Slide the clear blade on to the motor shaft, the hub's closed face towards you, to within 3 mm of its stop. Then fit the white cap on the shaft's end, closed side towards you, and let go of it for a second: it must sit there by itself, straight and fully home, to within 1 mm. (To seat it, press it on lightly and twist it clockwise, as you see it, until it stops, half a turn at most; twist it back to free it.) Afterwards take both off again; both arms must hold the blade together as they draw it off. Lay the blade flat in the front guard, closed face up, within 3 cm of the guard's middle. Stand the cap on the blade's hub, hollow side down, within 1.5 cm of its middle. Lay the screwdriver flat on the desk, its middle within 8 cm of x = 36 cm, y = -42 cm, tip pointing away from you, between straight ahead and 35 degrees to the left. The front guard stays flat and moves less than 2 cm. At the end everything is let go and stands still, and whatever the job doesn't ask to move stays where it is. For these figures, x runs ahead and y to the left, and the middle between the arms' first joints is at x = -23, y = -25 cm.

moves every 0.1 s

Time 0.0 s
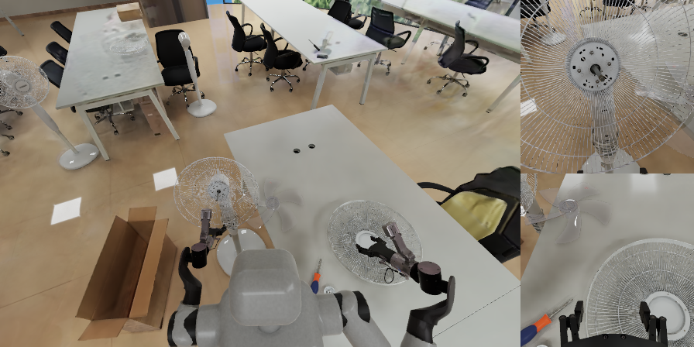C549 R607729351463560571589502545071e603721237 L440761389506558581600500493071e427752262

R488508510498502506500 L503497495506497500500
R475516519497504511500 L506495491512494500500
R460523529496505516500e498520518 L511498485514494500500
R452526535496506520500e494528524 L511498483514493500500
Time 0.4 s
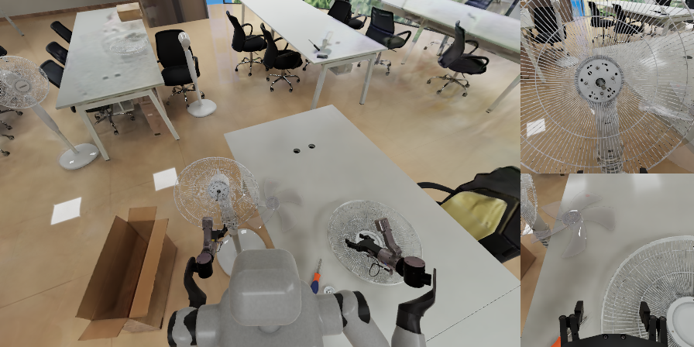C549 R596737360458556571591521537071e601727242 L442757386498542591600502502071e431750251

R448529536495506522500 L512498482514493500500
R447527537496506522500 L512498483514493500500
R446525538497507522500 L510500486511494500500
R445524538498507522500e457536529 L509503488508496499500
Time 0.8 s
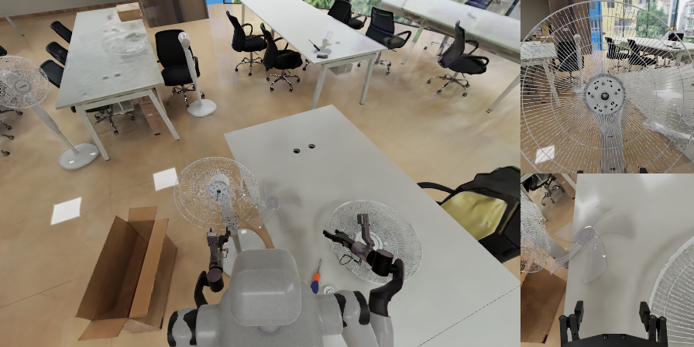C549 R576749374450547573583550525071e589743254 L445755381489522597599501511071e436747240

R443523537499508521500e454528523 L505502493504498499500
R444526534498508520500 L502504497
R441522533499509520500
R440521532500510518500
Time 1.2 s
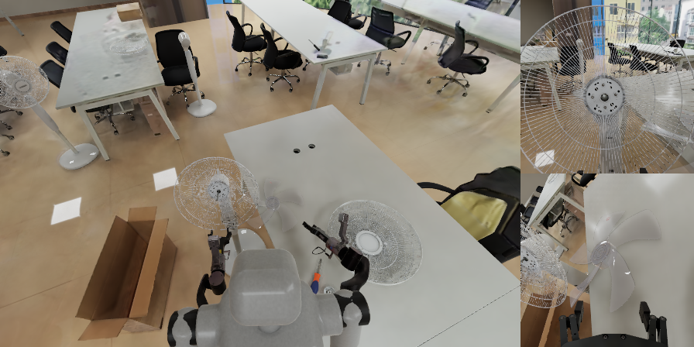C549 R554760388450535579570570513071e568752262 L446755380488521597599500512071e437746238

R439522530497509517492e457505510
R440525529494509517492e466503513
R443528529490507516480
R443530529486506517485
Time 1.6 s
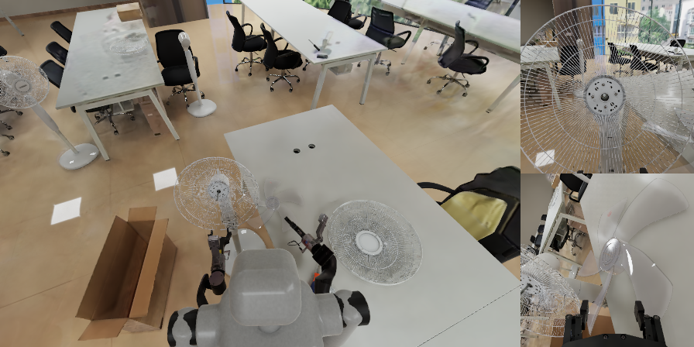C549 R532772400453533582552585495055e552753268 L446756380488521597599500512071e438746238

R448528531485505516474
R452530528484503514482e498504535
R464523522486502510480e501502531
R475517517489501507489
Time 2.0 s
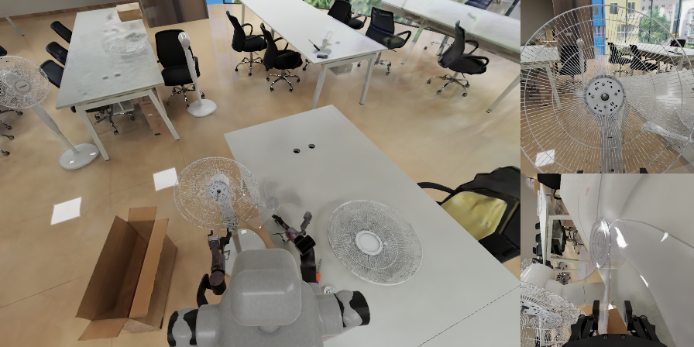C549 R515783410450541576535590474028e549754280 L446756380488521597599500512071e438746238

R488507510495500504493
R495501504e502500505
hold
hold
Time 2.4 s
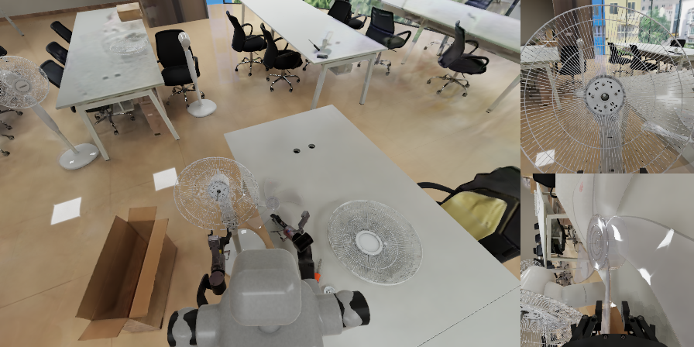C549 R513784412449542575532590472024e549754283 L446756380488521597599500512071e438746238

hold
hold
R494504510
R486508519
R483506520
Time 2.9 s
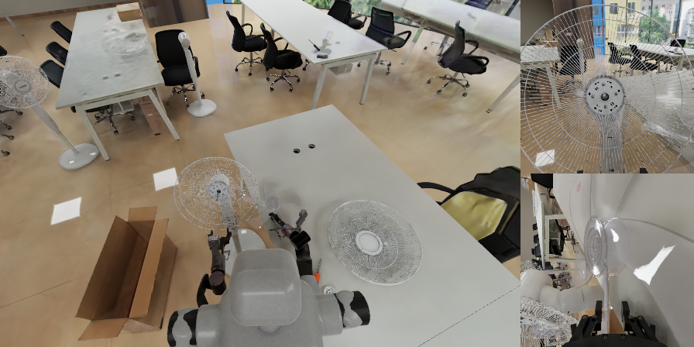C549 R510787416450543575533590471024e549754287 L446756380488521597599500512071e438746238

R484505518e515500520
R490502510e516501512
R498503502
hold
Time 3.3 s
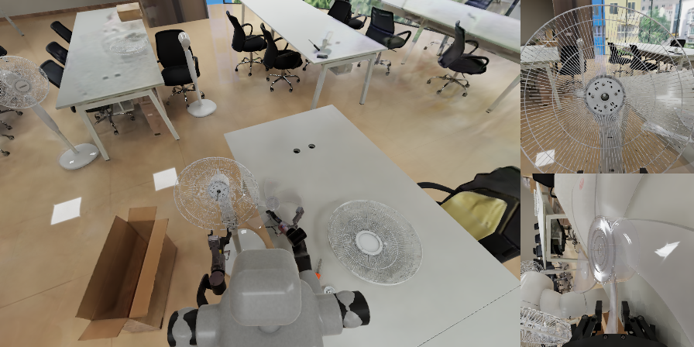C549 R507787420449542575532590472024e552754292 L446756380488521597599500512071e438746238

hold
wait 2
R500501500501500500477
R500501500501500500477
R500502499500500500488
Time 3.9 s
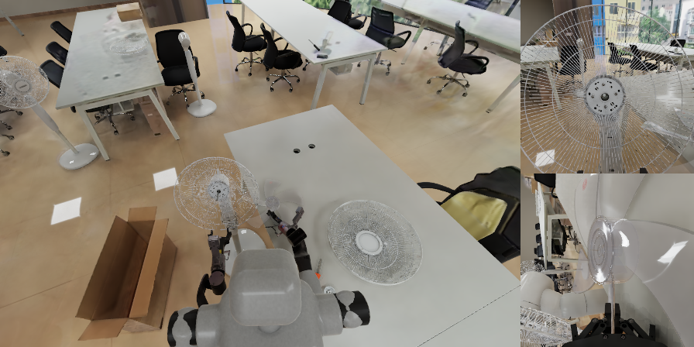C549 R507787420449541576532591473002e552754292 L446756380488521597599500512071e438746238

hold
hold
hold
R509489495499502502499
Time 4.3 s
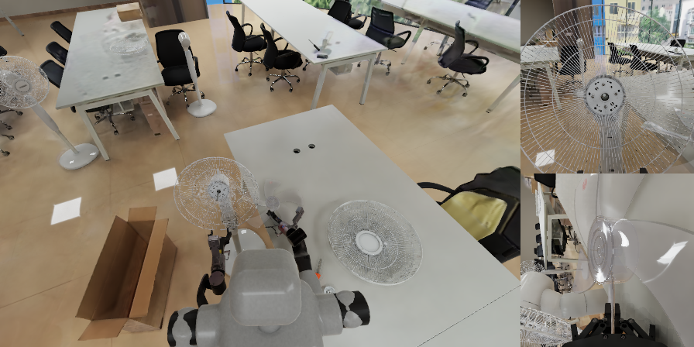C549 R507787419449542575532590472002e553754291 L446756380488521597599500512071e438746238

R519478490499503503499
R533464486500506506499e516503477
R542458482501507509499e522503473
R549458479501507508499
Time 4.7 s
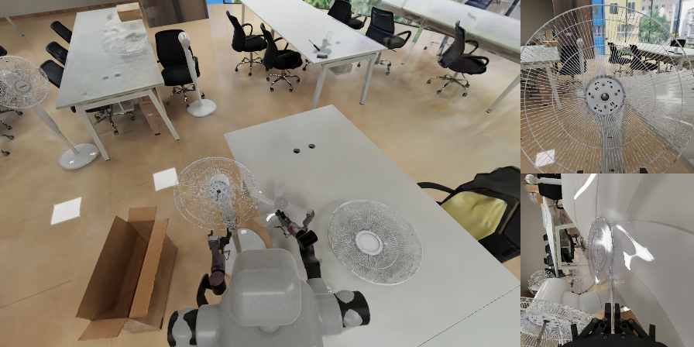C549 R521775412451539578521592467002e558755282 L446756380488521597599500512071e438746238

R550459478500508508499
R549456479500508507499e522499475
R548454478501507507499e530497477
R542452475503502505499
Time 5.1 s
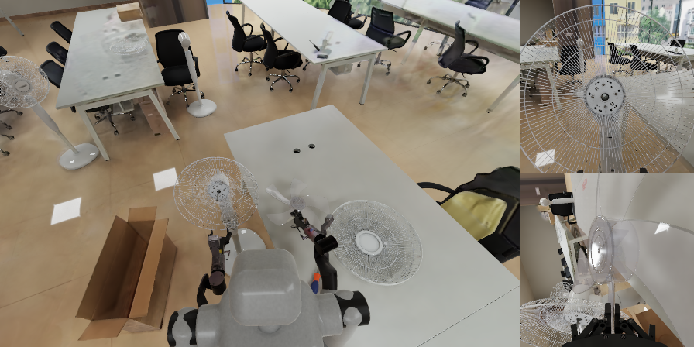C549 R539758403454536581507593463002e566754273 L446756380488521597599500512071e438746238

R535450473503499504499
R521450474505493500499e536493490
R508450475507488497499e541492496
R490455477509481492499
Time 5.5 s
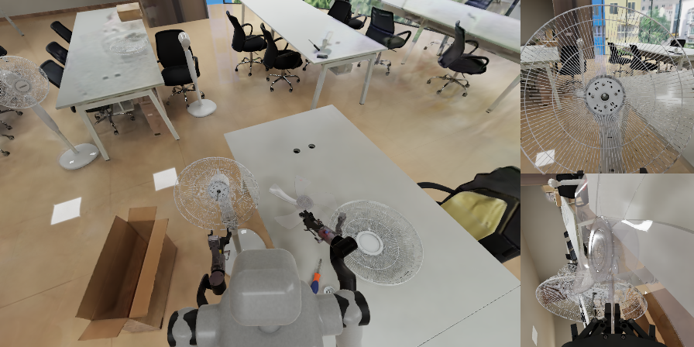C549 R545741391443532576512594469002e579752270 L446756380488521597599500512071e438746238

R479457480511477491499
R469460486512475490499
R465464490512476488499
R458467494514477489499
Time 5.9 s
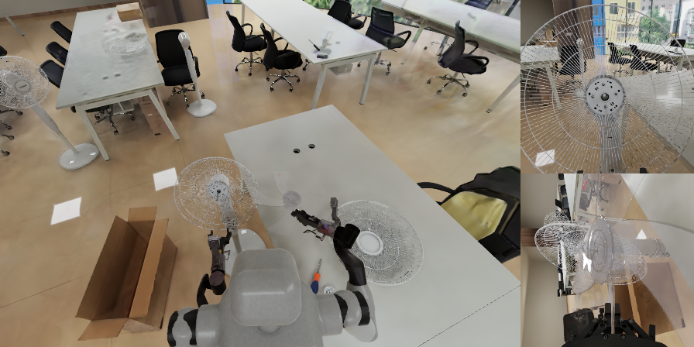C549 R532727385424533557534594491002e592747282 L446756380488521597599500512071e438746238

R455468497516479490499
R452470499517482491499e516485547
R450470501518483491499e511484548
R448475502519485490499
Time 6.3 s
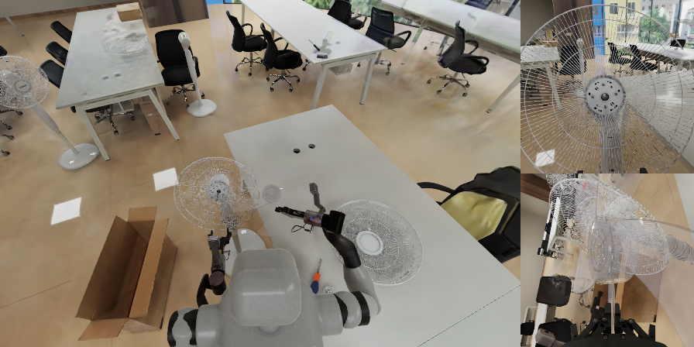C549 R514719385417535544548585522002e596743300 L446756380488521597599500512071e438746238

R445474505521487492499
R446475505520489495499
R449478506519491496499e481494532
R456483505517493498499e491491525
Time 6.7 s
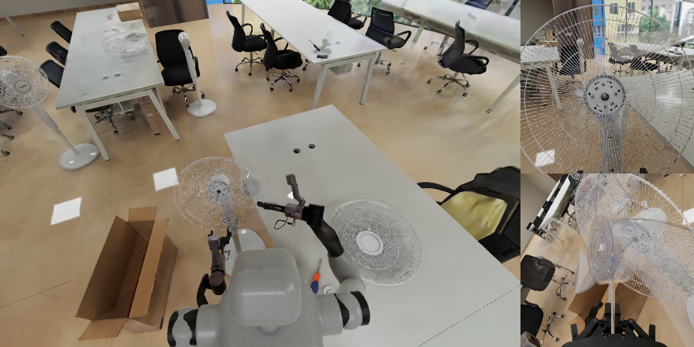C549 R494712389415531543551570550002e587742314 L446756380488521597599500512071e438746238

R463487504515494498499
R467489505513495498499
R466488505513495498499
R463490506515495498499e495487522
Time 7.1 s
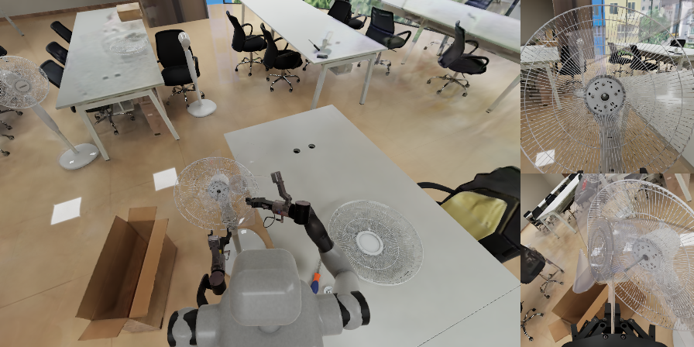C549 R481710393415527544551556565002e583739321 L446756380488521597599500512071e438746238

R460490507517494497499e497483524
R456498511520491493499
R451501515521489492499
R457510512517487490499
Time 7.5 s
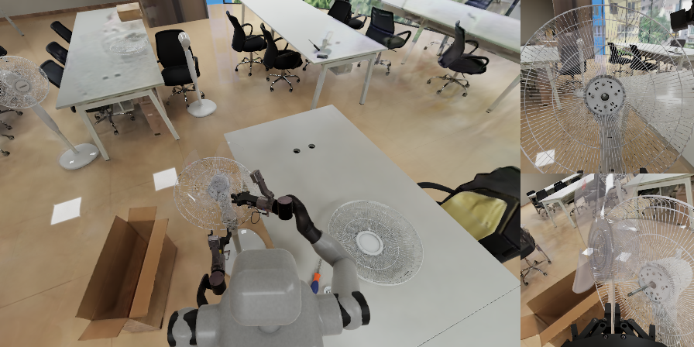C549 R464712399412525541547530583002e580731332 L446756380488521597599500512071e438746238

R467517510513486489499
R482530507508485488499
R492540504503485486499
R502547504499486485499e496480515
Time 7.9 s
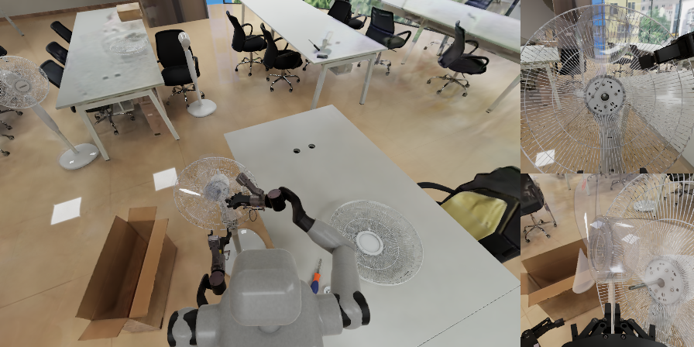C549 R458727402411539524532515594002e579721341 L446756380488521597599500512071e438746238

R506548504498486485499e492481514
R504542504498487487499
R501534505498489489499
R497522512499494494499
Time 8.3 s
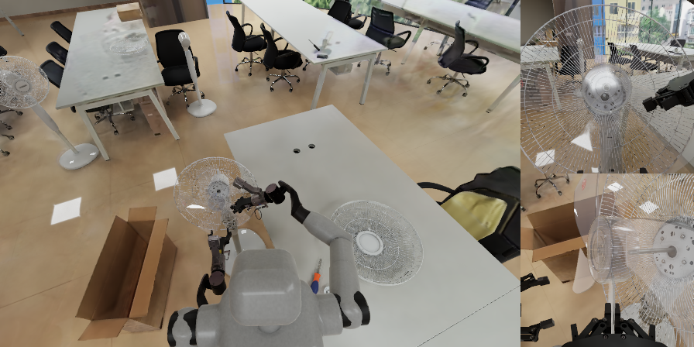C549 R461745405417555509520514597002e575714346 L446756380488521597599500512071e438746238

R495514517500497498499
R495504510
R496498502
R497496498
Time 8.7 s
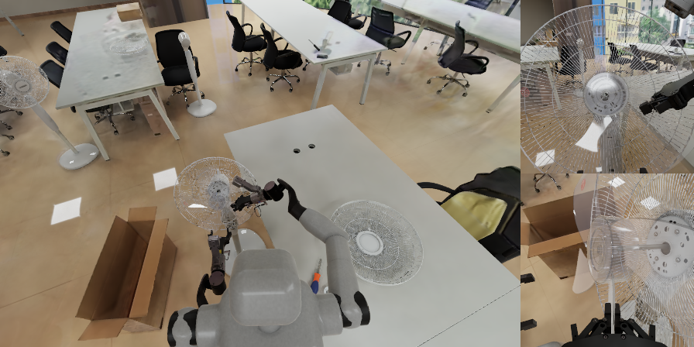C549 R460748409418557508519514597002e571712347 L446756380488521597599500512071e438746238

R497496497
R497496497
R497496498
R497496498
R498497498
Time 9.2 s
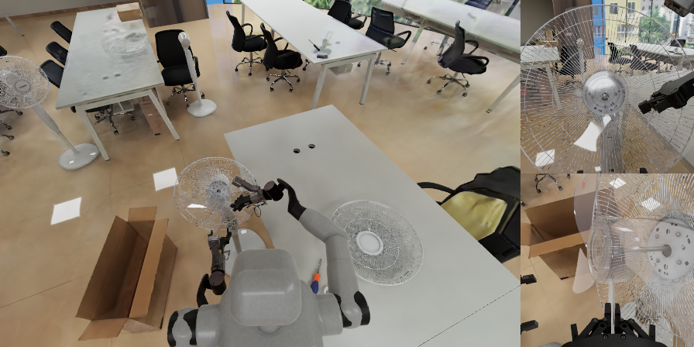C549 R460747408418556508518513597002e571712347 L446756380488521597599500512071e438746238

R499499499
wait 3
R500500500
R499502501502500500499
R499503501
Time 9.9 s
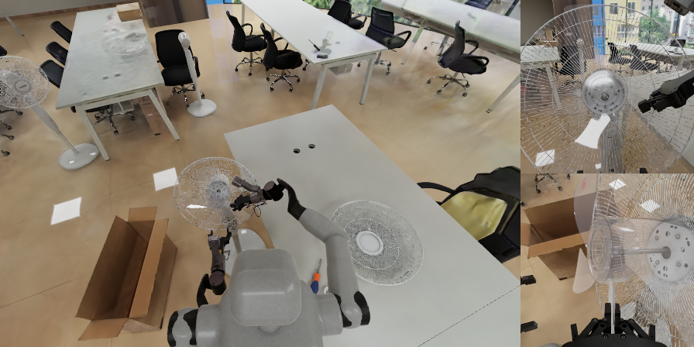C549 R459747409417556508518512598002e571712347 L446756380488521597599500512071e438746238

R500504500502500500499
R500504500
R500505501
R501505502
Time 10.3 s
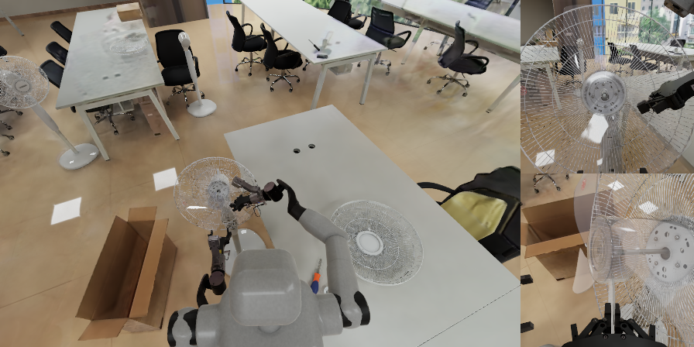C549 R459748409417556509518510598002e571712347 L446756380488521597599500512071e438746238

R500505501501500499499
R499504501
R500503501
R500502502
